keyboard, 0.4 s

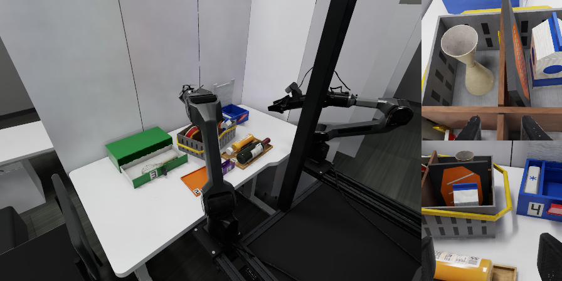R 301 414 945, -78 38 50, 55 2 84, 65. L -26 477 962, 29 71 64, 85 12 -51, 24. Camera 662, 0 54 84, 100 0 0

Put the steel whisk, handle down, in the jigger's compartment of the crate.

L> a49 f7 s33 k4 e1 j5
